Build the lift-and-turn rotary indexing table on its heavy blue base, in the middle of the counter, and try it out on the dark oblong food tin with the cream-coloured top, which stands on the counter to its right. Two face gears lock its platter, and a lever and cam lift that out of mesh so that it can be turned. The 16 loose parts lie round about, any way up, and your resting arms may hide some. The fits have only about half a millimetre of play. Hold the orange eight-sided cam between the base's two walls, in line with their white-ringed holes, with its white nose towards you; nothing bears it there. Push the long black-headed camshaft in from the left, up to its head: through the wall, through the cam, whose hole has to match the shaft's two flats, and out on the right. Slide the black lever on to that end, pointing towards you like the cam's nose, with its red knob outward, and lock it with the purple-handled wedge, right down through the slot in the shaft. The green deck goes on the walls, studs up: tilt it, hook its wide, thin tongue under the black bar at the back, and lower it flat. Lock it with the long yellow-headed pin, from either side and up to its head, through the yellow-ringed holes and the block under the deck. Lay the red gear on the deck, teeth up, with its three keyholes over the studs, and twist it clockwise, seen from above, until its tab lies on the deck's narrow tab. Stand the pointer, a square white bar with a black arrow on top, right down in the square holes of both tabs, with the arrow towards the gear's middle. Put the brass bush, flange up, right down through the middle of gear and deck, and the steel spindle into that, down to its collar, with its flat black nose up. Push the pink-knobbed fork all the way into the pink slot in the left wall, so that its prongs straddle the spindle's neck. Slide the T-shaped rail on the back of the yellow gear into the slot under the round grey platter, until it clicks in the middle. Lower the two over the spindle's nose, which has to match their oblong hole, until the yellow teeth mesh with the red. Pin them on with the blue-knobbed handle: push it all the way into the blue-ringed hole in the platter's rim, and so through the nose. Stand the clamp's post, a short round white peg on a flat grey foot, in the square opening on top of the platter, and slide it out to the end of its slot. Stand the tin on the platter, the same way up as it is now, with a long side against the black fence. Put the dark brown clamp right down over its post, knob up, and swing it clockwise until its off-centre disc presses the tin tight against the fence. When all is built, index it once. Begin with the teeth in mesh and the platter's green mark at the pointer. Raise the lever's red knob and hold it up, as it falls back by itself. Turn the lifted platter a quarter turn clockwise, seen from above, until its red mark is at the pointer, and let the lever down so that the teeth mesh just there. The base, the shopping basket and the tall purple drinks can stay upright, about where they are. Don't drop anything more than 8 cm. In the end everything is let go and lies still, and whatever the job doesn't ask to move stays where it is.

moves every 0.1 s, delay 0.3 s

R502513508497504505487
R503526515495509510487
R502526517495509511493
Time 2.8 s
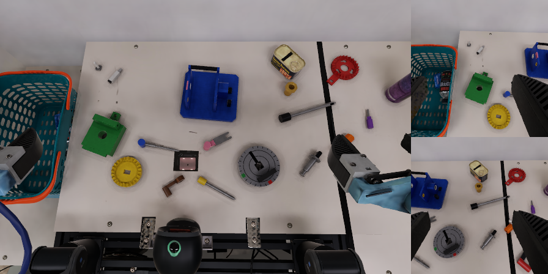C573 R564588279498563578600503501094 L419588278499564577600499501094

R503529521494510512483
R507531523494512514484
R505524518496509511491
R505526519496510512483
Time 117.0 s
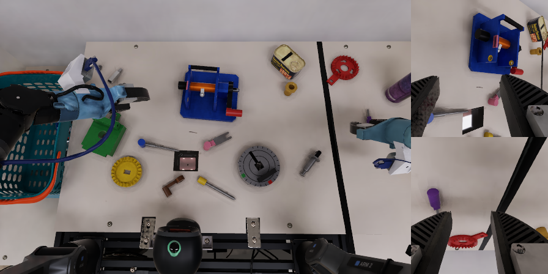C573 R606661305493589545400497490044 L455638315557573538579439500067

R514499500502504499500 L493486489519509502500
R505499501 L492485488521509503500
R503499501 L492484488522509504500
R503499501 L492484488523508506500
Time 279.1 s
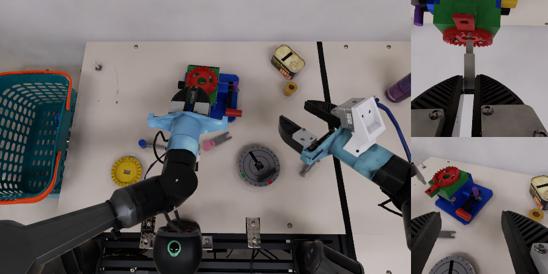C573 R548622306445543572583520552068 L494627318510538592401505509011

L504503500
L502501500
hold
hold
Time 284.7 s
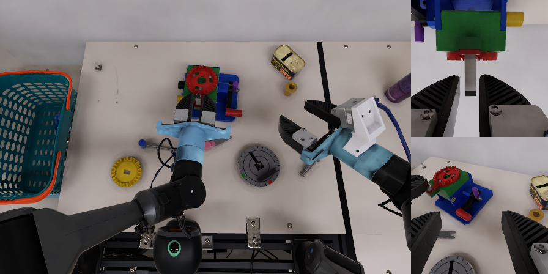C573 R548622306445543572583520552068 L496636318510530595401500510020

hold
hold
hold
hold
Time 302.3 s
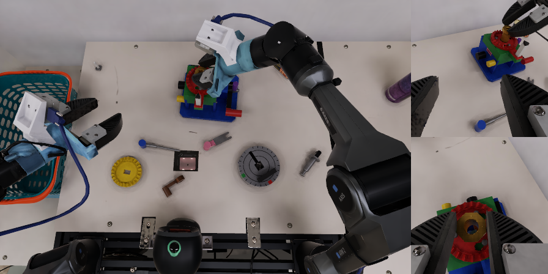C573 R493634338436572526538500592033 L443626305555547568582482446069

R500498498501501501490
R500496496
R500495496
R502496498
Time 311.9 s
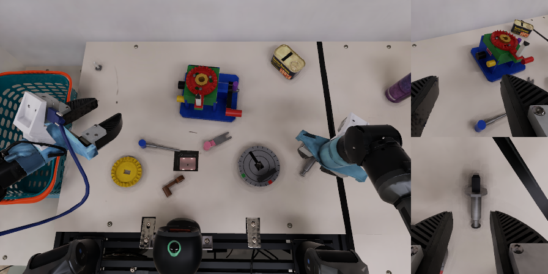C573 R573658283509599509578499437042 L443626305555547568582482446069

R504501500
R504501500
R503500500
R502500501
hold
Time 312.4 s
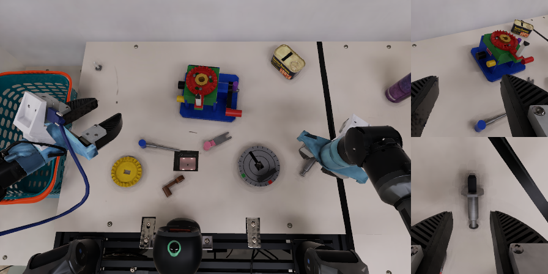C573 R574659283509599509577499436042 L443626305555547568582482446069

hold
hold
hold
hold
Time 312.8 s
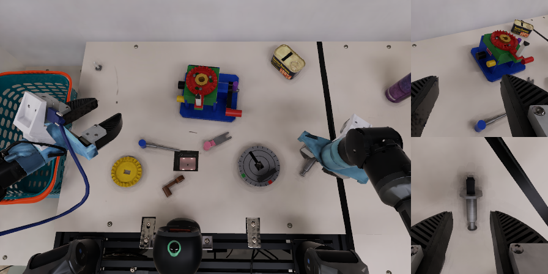C573 R575658283510599510577498437042 L443626305555547568582482446069

R499511500500500501500
R497520501500499502500
R497525502
R496522502
R498518502
R499515502
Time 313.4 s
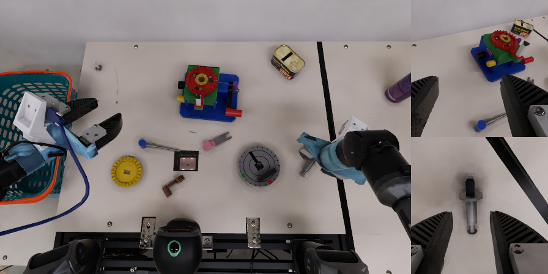C573 R575662283510599511577499436042 L443626305555547568582482446069

R500514501
R501512500
R501512500499500500500
R501510500
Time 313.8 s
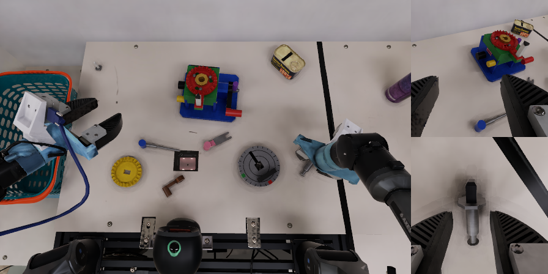C573 R575667284509599511577500437042 L443626305555547568582482446069

R501505501
R500501502501500500500
hold
hold
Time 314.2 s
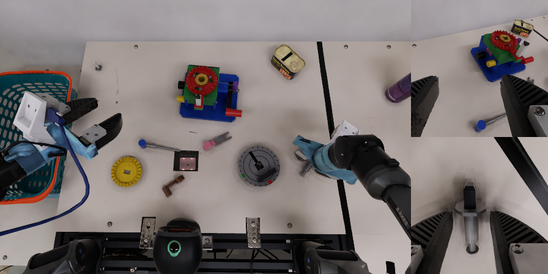C573 R575670284509599511577500436042 L443626305555547569582482446069

hold
hold
R500500500499500500460
R500500500499500500460
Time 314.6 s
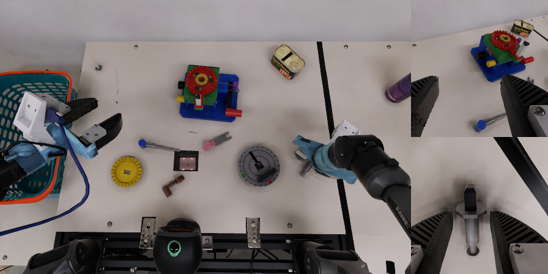C573 R575670284509599512577501436042 L443626305555547569582482446069

R500500499499500500472
R500500499499500500485
R500500500500500500485
R500500499500500500485
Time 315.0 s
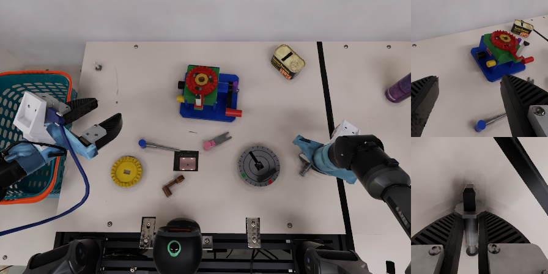C573 R575670285509599512577501436016 L443626305555547569582482446069

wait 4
R495486501500498500490 L507494493496499497487
R491472503501496500490 L513488486493499493487
R489464504501495500490 L516485483491499492492
R487459505503493499490 L515484483491499492490
R486457503503492498490 L515484483492499492490
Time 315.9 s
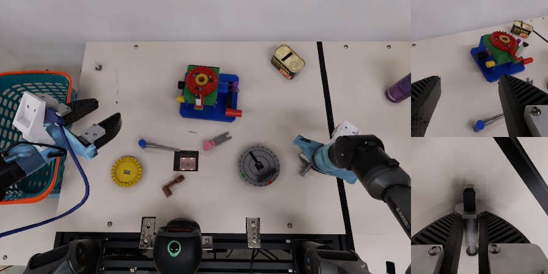C573 R575670285509599512577501436016 L443625305555547569582481446064

R486456502504491498490 L514485483492498493494
R485455502505490497490 L514485483492498493500
R483456502506489497490 L513485483491498493500
R481456503507488497490 L513485484491497492500
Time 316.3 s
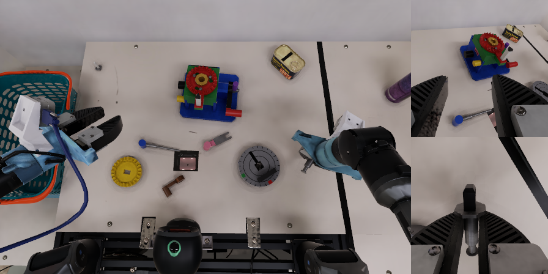C573 R571656285510598514581501442016 L447621299557549566582467453047

R479456504510487498490 L515483482490497492500
R477457504512486498490 L516482480490497492500
R481465503511488499490 L513484483492498494500
R479467504512487500490 L513484481491498493500
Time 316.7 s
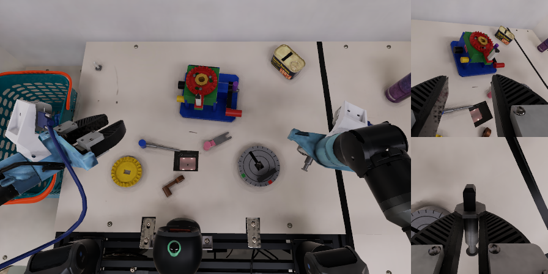C573 R566645286510598519587500451016 L451617294559550564581457459047

R475466505513485500490 L515482479489498492500
R479472505511488500490 L512484483491499494500
R476471505511486500490 L507490491495499497500
R472471505511484499490 L502496497
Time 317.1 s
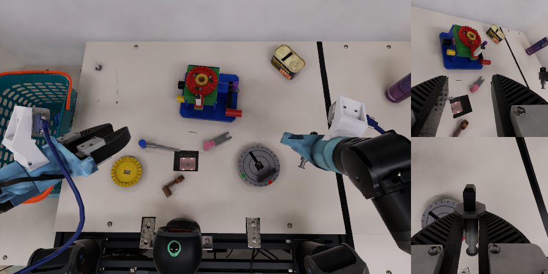C573 R558633287507594533594504467016 L456612287562551560577444468047

R477475505509487499490 L500497499
R473476505509485499490 L499497501
R468476505509482498490 L499497501
R474480505507485499490 L500497500
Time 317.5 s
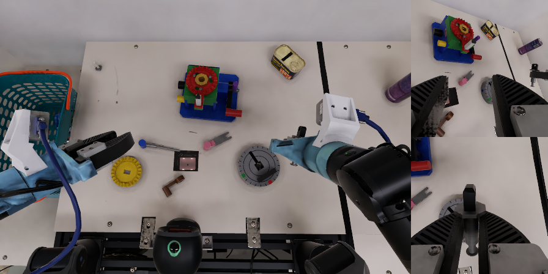C573 R549625288502590543598506484016 L459610284563552557574438474047

R470481506507484498490 L500498500
R465484506506481496490
R470487505505484496490
R467490506505483496490
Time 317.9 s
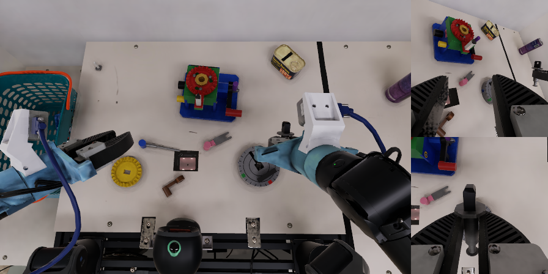C573 R540619288496587549600505500016 L459609284563552557575439473047

R463491506505481495490
R469492506504484496490
R465492507506482498490
R460493507508480500490
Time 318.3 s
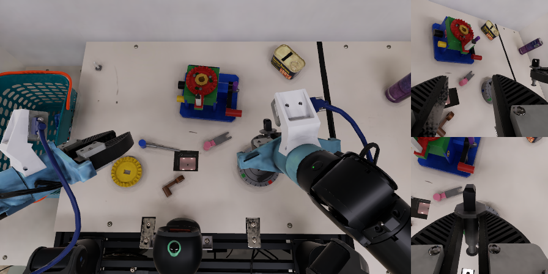C573 R530617289491586550598500517016 L459609284563552557575439473047

R453495508510476502490
R450495508511475504490
R450497507512474505490
R450500505511474506490
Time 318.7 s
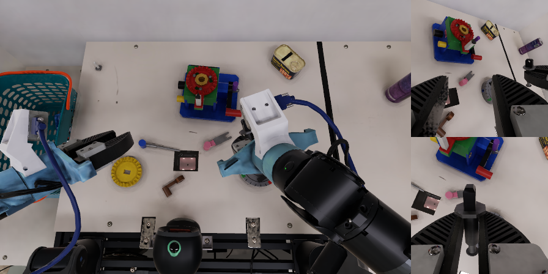C573 R522617290487586550594495533016 L459609284563552557575439473047

R449502504510474507490
R449501503509474508490
R449500503509474509490
R451498503509475509490
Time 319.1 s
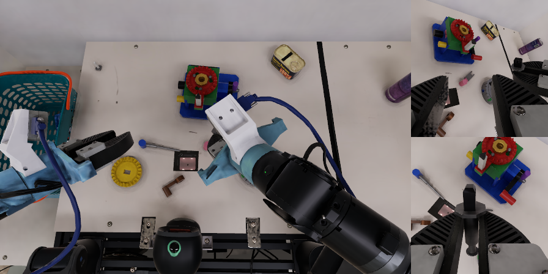C573 R506618292469579553581493558016 L459609284563552557575439473047

R453496504509477510490
R457494505509479510490
R469492505507486508490
R473490506506488508490
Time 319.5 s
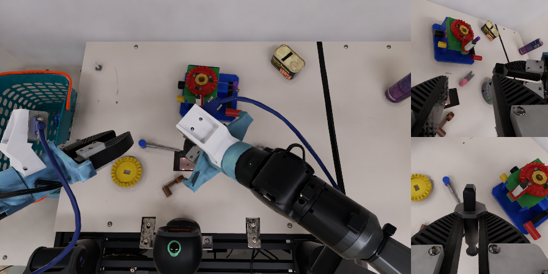C573 R492621291452574547564494576016 L459609284563552557575439473047

R475489506505489507490
R475488507506489508490
R481486507505493507490
R484484509505495507490
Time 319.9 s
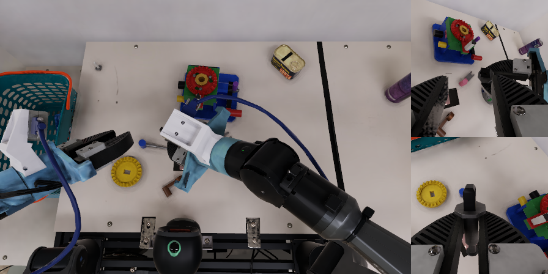C573 R481623291438569538547494588016 L459609284563552557575439473047

R485484509505496507490
R485484509505496506490
R485484509505496506490
R486484509505496506490
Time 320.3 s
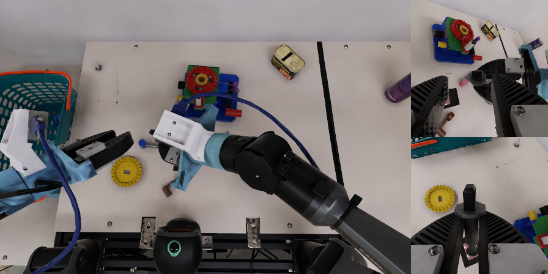C573 R476623291432566532538494592016 L459609284563552557575439473047

R487485508505496506490
R488486507504497506490
R491487507503499505490
R494487507503500504490
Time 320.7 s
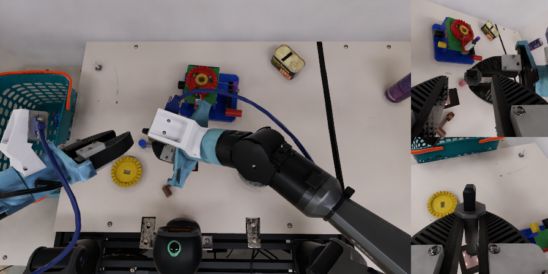C573 R472622291428564529532493594016 L459609284563552557575439473047

R496487507503501503490
R497488507503501503490
R497488506502501503490
R497489506502501503490
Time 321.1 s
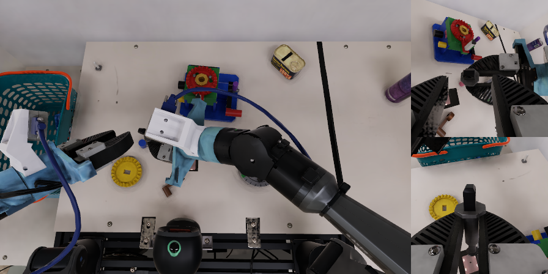C573 R471621291426562527530493595016 L459609284563552557575439473047

R497490505502501503490
R498494503
R499496503
R499497502
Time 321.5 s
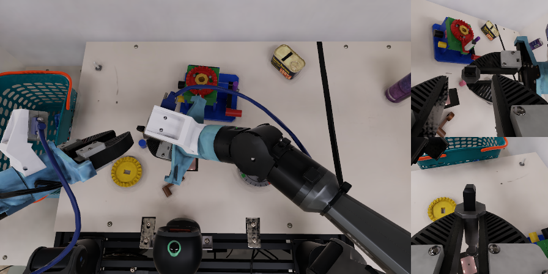C573 R470620292426561528530492595016 L459609284563552557575439473047

R500498501
hold
hold
hold
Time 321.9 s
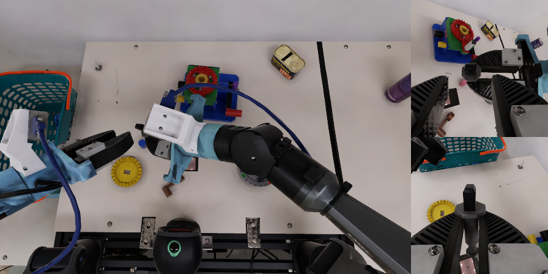C573 R470619293425560529530492595016 L459609284563552557575439473047

hold
L506507507
L510513513
L511518516
L507520513498499499500
L507519511497499499500
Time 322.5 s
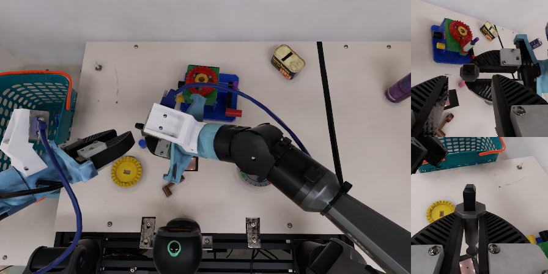C573 R470618293425559529531492595016 L460608284563551558575440471047

L509516509496499498500
L509514508496499498500
L508514507495499498500
L507514506495498498500
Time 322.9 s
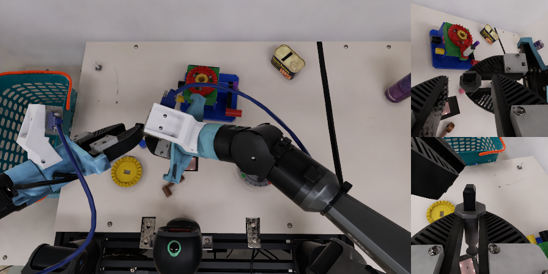C573 R470618293425559529531492595016 L463611288563550559575441470047

L505508503497500499500
L503503499498501500500
L502503498
L502504498
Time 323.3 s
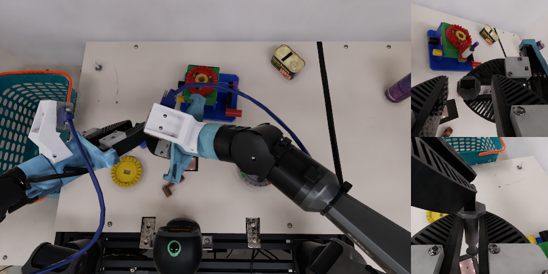C573 R470618293425559529531492595016 L465613290563550559575441470047

L502505499
L502506499497501500500
L502506499497501500500
L502506499497501500500
L502505499
L501503498
L501502499
hold
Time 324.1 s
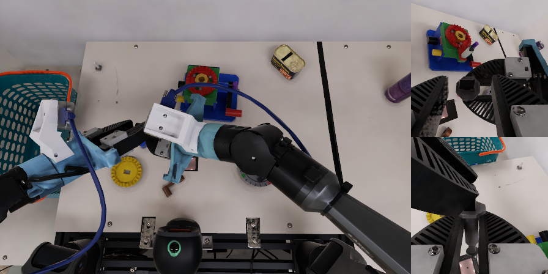C573 R470618293425559529531492595016 L465613291563550559575440470047

hold
L500500500500500500460
L500500500500500500460
L500500500500500500467
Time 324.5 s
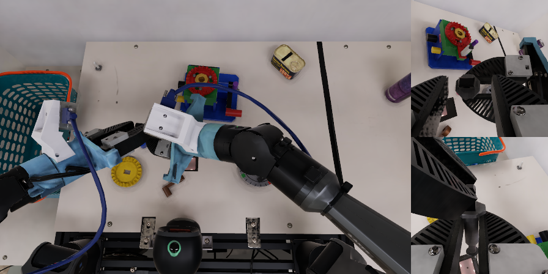C573 R470618293425559529531492595016 L466614290564550558574440470047

L501500499500500499483
L501500499500500499483
L501500499500500499483
hold
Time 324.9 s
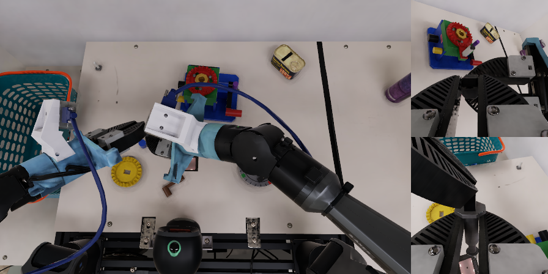C573 R470618293425559530531492595016 L465614290563551558575440471018

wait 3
R499500501500500500514
R499500501500500500509
R499500501500500500507
hold
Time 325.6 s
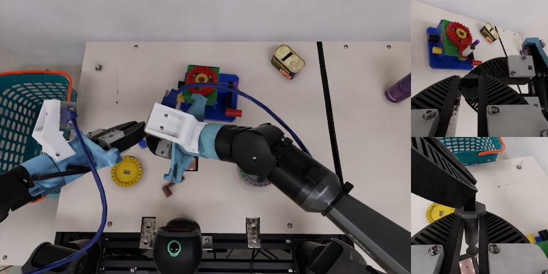C573 R470618293425559530531492595017 L465614290564551558575440471018

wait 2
R509496496
R516492493500501499500
R520489490
R516492491
R519491490
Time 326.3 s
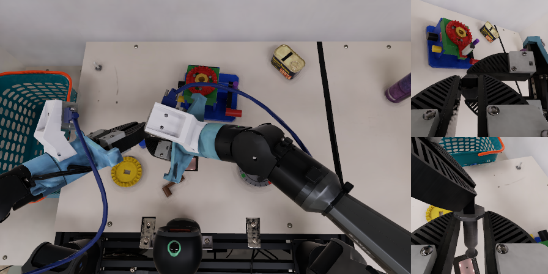C573 R471618293425559530531491595025 L466615290564551558574439471018

R523490488
R518495491498499498500
R508502494498498497500
R503507495497498497500
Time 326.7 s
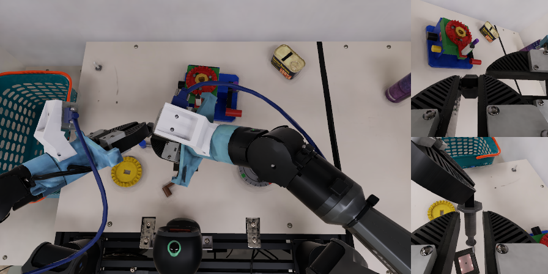C573 R475612291424557532532490594025 L466615290564551558574439471018

R502506496498499498500
R503507497498499498500
R503508497498499498500
R503508497498499498500
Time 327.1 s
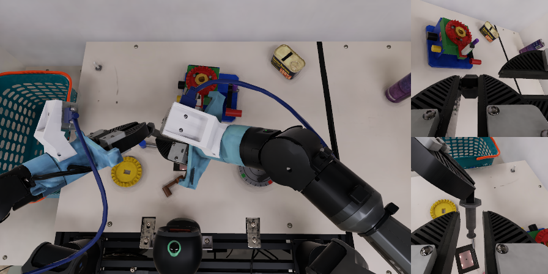C573 R478609290424557531532490594025 L466615290564551558574439471018

R503508497498499498500
R502507497498499498500
R502507497
R501505498
R501504499
hold
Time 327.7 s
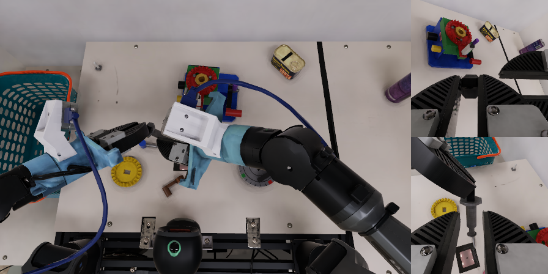C573 R478610290425558531531491595025 L466615290564551558574439471018

hold
hold
hold
R515502503499503500518 L506498510501504505490
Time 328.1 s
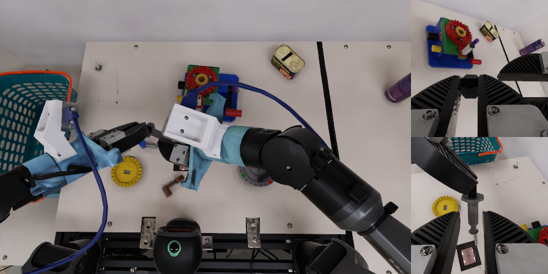C573 R478611289425559530531492595025 L466615290564551558574439471018

R529505505498506501518 L512496519502507509490
R540505506496507502510 L516492526503510512490
R528500503498505502500 L512495519503507508490
R527499504498505503515 L513495518503508508490
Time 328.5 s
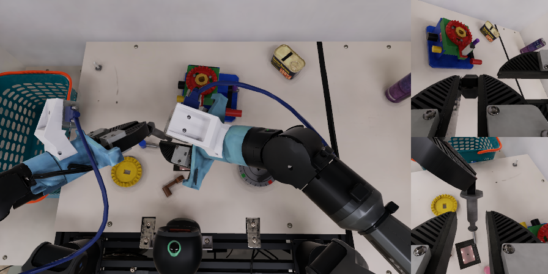C573 R481613290426560531533492594037 L466614292564552557575441469018

R531500507498507504515 L517494520504509509490
R536501509497509504508 L519492524505511511490
R538502509498510505513 L520494526506511511490
R539502508498510506512 L520495526506511512490
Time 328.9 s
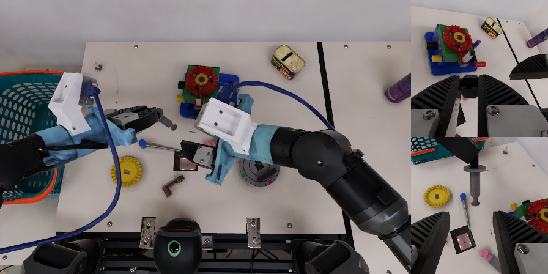C573 R492615293428560534540496592052 L470614299563558552578450462018

R538502507499510506507 L520496526506511512490
R538501506499511506500 L520498527507512512490
R539501506499512507500 L520499528507512512490
R535501506499512507500 L519500525507512511490
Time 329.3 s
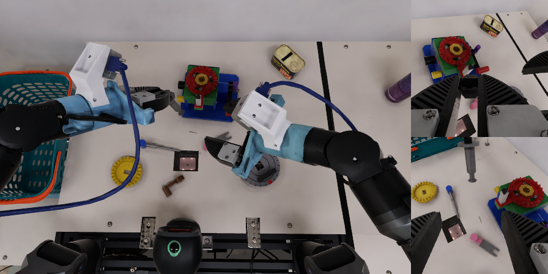C573 R506617297430558541551502586068 L476612309561563549578462451018

R535501506500512507500 L520502527508512511490
R536501506501513507500 L521504529509513512490
R531500505501511506500 L519504525509511511490
R530500506501511507500 L518508525509511510490
